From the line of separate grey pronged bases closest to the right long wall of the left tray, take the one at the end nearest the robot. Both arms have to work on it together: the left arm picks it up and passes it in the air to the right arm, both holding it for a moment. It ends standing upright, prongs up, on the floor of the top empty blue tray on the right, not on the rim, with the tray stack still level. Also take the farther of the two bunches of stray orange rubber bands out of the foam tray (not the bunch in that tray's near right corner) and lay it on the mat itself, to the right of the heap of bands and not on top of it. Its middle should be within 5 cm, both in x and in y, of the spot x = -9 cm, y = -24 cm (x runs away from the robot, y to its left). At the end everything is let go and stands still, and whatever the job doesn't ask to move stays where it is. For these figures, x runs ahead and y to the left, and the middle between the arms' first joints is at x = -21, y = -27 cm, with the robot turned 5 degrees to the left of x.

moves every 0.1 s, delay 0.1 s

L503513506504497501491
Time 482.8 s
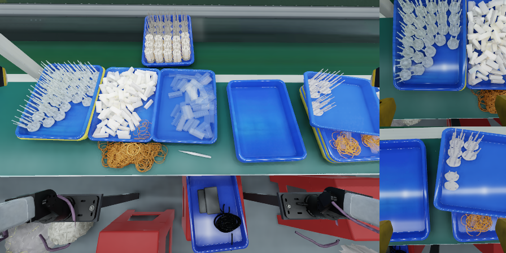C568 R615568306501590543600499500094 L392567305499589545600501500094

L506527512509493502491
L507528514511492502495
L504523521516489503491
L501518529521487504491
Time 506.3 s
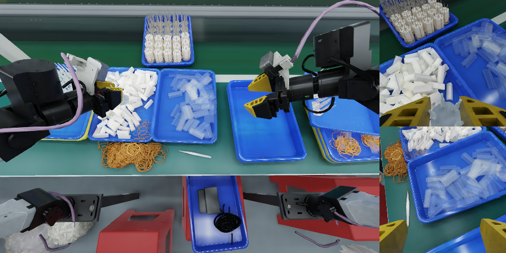C568 R540590309421559516531516594065 L450596320547553570583499445026

R467512498504483507500 L548497490501521499500
R467510499505483508500 L549495490502522498500
R468508500505484508500 L548495489502521498500
R467505501506483508495 L549496488502522498500
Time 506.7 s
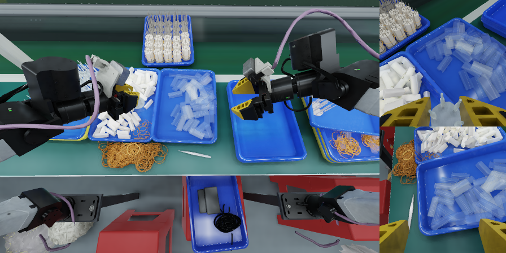C568 R531595309416555506517516597064 L463596317559554560572499431026

R466504501507483509495 L550497488502522498500
R467504500506483508500 L548496488502522498500
R468507498505483508500 L549496487502522498500
R469507498505483508500 L548496487502522498500
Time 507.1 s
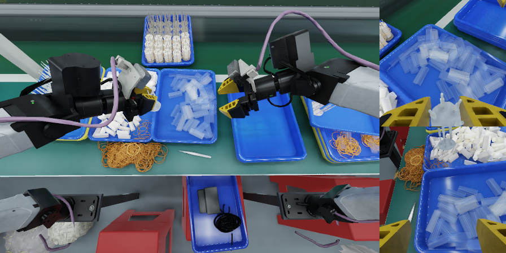C568 R522596310413549496502511599059 L477595314569554548558498419026

R471507497505484508500 L545498486502521498500
R478506497503487506500 L533500488501517498500
R482506496502489505495 L527502489501515499500
R483506497502490505495 L525501490501513499500
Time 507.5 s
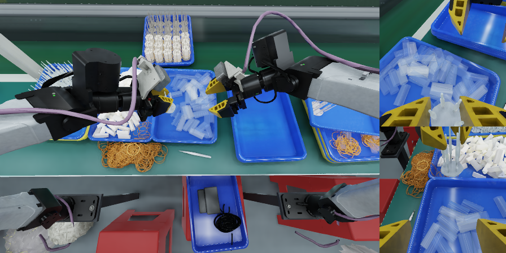C568 R514597310412545488489506599058 L488594312576553538545499411026

R484508496501490504500 L526501490500513499500
R485509496501491503500 L523503489500513499500
R488509496500492503500 L519505490499511500500
R490509495499493503500 L516506490499510500500
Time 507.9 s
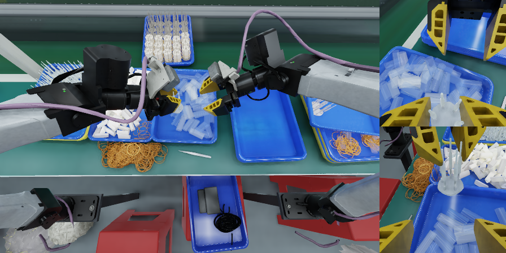C568 R510597311411543483483502598055 L494593311579552532538500407026

R490509495499493502500 L516505491499510500500
R490509495499494502500 L516505491499510500500
R490509495499494502500 L515506491499509500500
R492510495498494501500 L513506491499509500500
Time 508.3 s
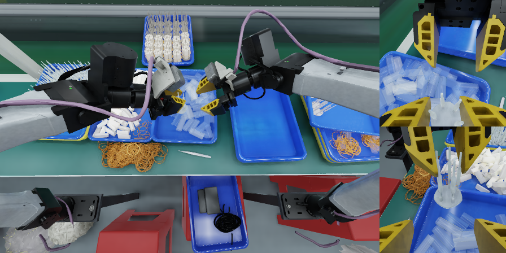C568 R508598311411541481479501598055 L497593310581552528533500406026

R493509496498495501500 L510507491498507500500
R495509496498496501500 L508506492498506500500
R497510494497496500500 L507506493499506500500
R497510494497497500500 L507506493499506500500
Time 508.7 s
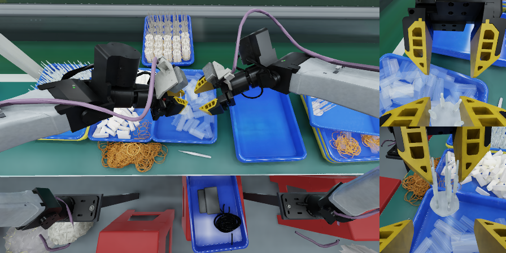C568 R507598311411541480477499597055 L498593310581552527531500405026

R497510494496497500500 L507506494499505500500
R498509495497497500500 L507506494499505500500
R499507497497498500500 L505505495499504500500
R500503498 L503503496499503499500
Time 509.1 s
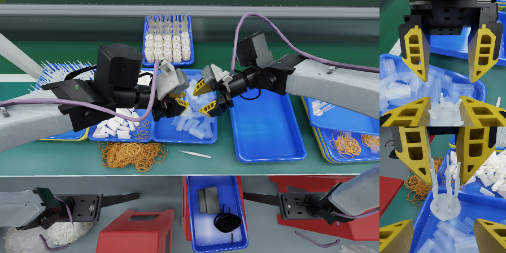C568 R506600310411540477475501597055 L499594309582552524529499404026

L502500498
hold
hold
hold
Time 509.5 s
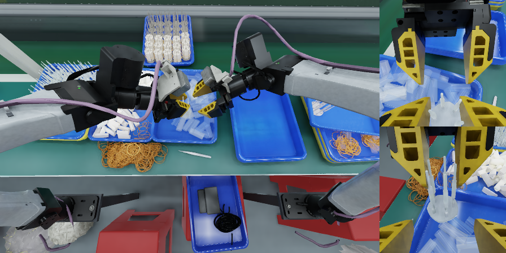C568 R506600309411539475474502597055 L500595308583552522527498404026

hold
R492503498
R486505496501501500500
R481507495
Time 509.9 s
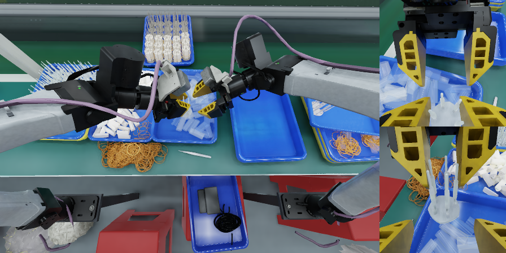C568 R505600309412539475473502596055 L500594308583551522527498404026

R486508499
R489511502500504499500 L499502500
R492512504500505498500
R491511503500505498500 L499502500
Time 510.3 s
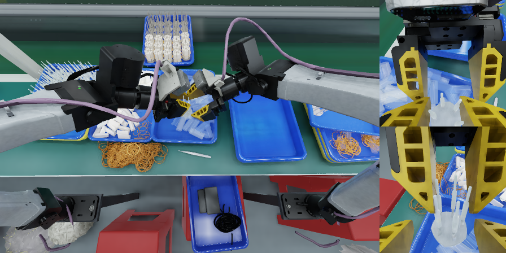C568 R500600306411538474472501596055 L500594308583551522527498404026

R490510502500504498500
R491510503500504498500 L499502500
R491511504500504498500
R491510504500504498500
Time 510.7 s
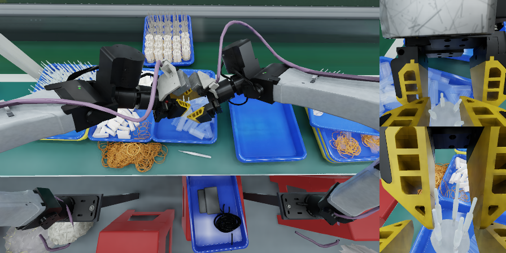C568 R497601305411538474472501596055 L500594308583551522527498404026

R494508505501503498500
R496506505501503498500 L499502500
R498504507501504499500
R498503507502504499500
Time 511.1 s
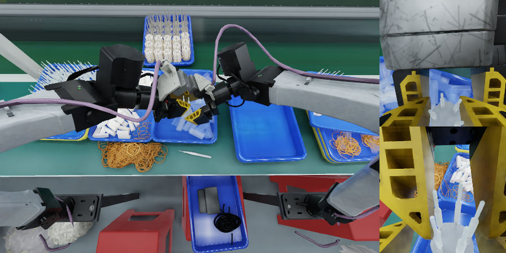C568 R496602305412538474472502596055 L500594308583551522527498404026

R498503507502503499500
R499503506502503499500
R499502505
R499502504
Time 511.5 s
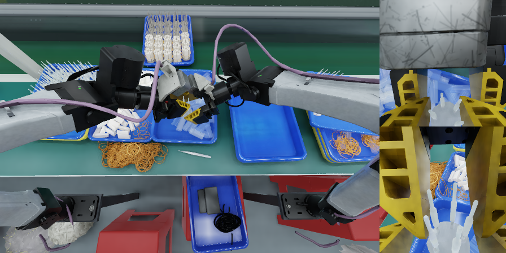C568 R496602306411539476474501597055 L500594308583551522527498404026

R499501502
hold
hold
hold
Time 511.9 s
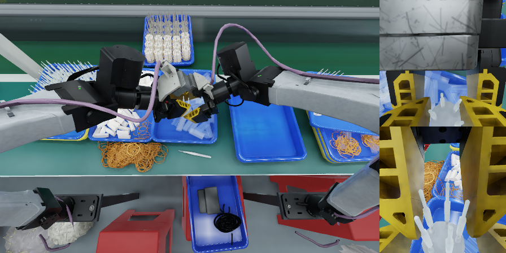C568 R496603307411540477476500597055 L500594308583551522527498404026

R500501499499500500495
R500501499499500500495
R500501499499500500492
R501501499499499500492
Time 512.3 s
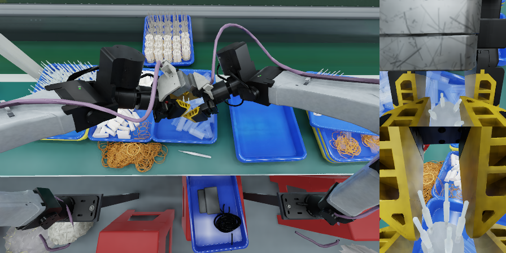C568 R495603307411540478476501597049 L500594308583551522527498404026

R501501499500499500492
R501501499500499500492
R501500499500499500492
R501500499500500500492
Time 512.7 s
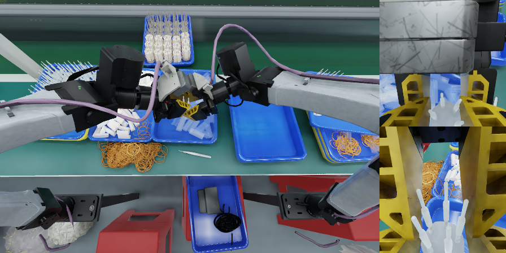C568 R495603307411540477476501597037 L500594308583551522527498404026

R501500499500500500492
R501500499500500500492
R501500499500500500492
R501500499500499500492
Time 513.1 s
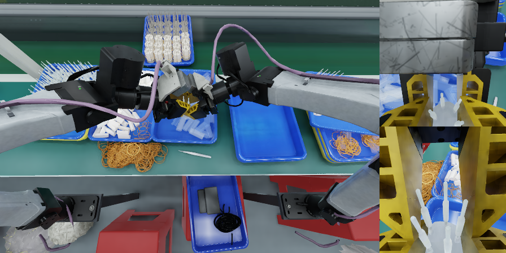C568 R495603307411540477476501597028 L500594308583551522526498404026

R501499499500500500495
R501500499500500500495
R501500499500500500506
hold
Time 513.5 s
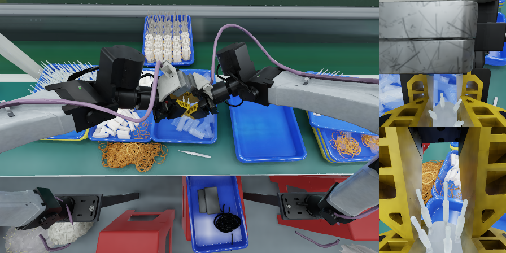C568 R495603307411540477476501597028 L500595308583552522526498404026

hold
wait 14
L500499500501500500530
L500498500501500500530
R500497501 L500498500500500500517
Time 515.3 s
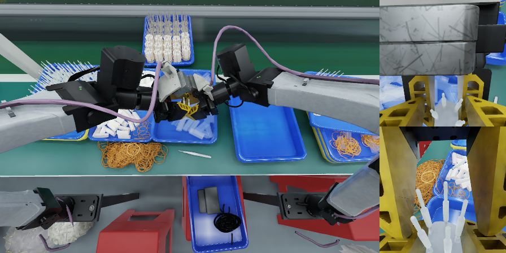C568 R496604306411540477476502597028 L500595308583552522527498404047

R498494502
R498494503
R498494503 L500498499
R512494506 L486497496500501500500
R526494510 L471496493500502501500
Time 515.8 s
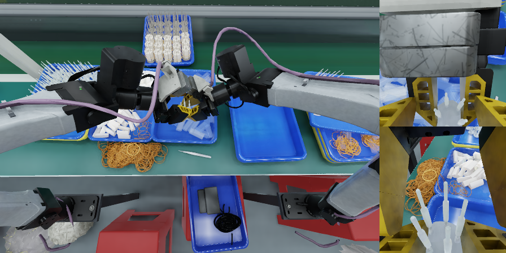C568 R496605306412541476476503597028 L500595308582552522527498404055

R530496508 L467496491
R537501508499507501500 L468498494501507505500
R538506504498514500500 L474504494501512509500
R539508503498520500500 L475512494501516514500
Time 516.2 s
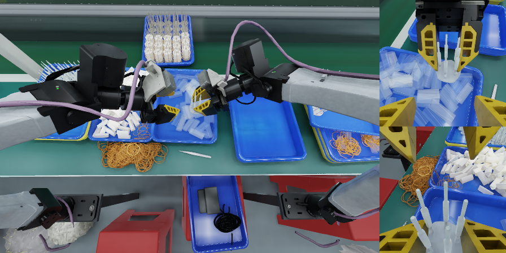C568 R506603309410540482480501598028 L491594307581555522526500404055

R537503511500524501500 L476512496501518515500
R536500519502527502500 L476515497500519516500
R536500522502529502500 L474521495499519518500
R537502522501529501500 L472523493498519518500
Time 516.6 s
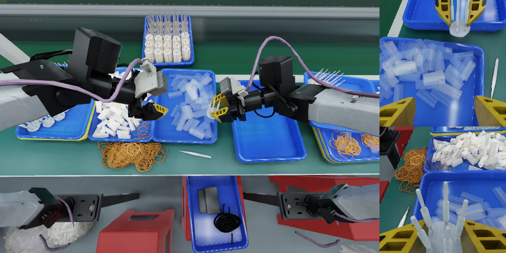C568 R519606308409541500502503600028 L484596309574565514513506401055

R538502522501529501500 L472522491498520518500
R539502522501530501500 L472520492498519518500
R540502521501530501500 L471519493498519518500
R541503521501530501500 L469520494498518518500
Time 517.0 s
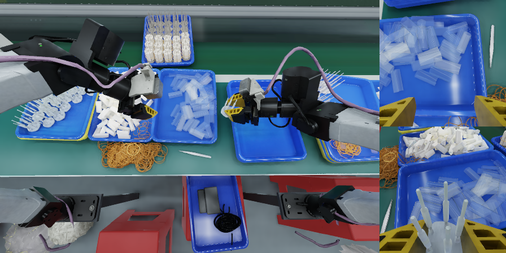C568 R532607310413542525528502596028 L476601309564577503496508400055

R542503521502530501500 L467520495498518519500
R543504521501531501500 L467521495498517520500
R544504520501531501500 L467520495498517520500
R544503520501531501500 L468520495498517520500
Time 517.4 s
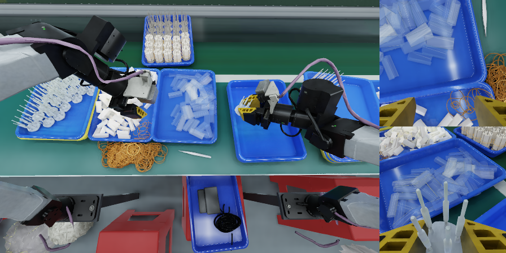C568 R544609313423543548553501585028 L469605310550587496479507403055

R544504520502531501500 L468521495498517520500
R541513518502531501500 L469527496498515520500
R537521516501530501500 L471532496499512520500
R527518514501523502500 L477527496499508515500
